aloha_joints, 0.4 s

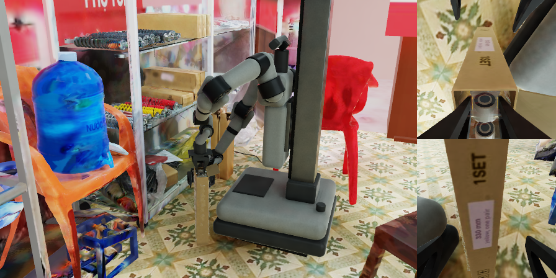R joints -25 1 -78 -28 31 -51 -56, 301 133 227, -30 93 -21, 95 31 0, 84. L joints -65 60 -93 -119 55 58 -2, 270 198 334, -2 1 -100, -87 -49 1, 26. Camera -362 1679 1071, 35 -87 -34, -93 -37 0
[-1.129, 1.050, -1.620, -2.069, 0.953, 1.010, -0.036, 0.29, -0.442, 0.015, -1.353, -0.484, 0.540, -0.882, -0.972, 0.93]

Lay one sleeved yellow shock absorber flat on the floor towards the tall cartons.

[-1.263, 1.127, -1.605, -2.176, 0.997, 1.071, -0.106, 0.00, -0.519, 0.116, -1.473, -0.655, 0.624, -0.840, -0.885, 0.93]
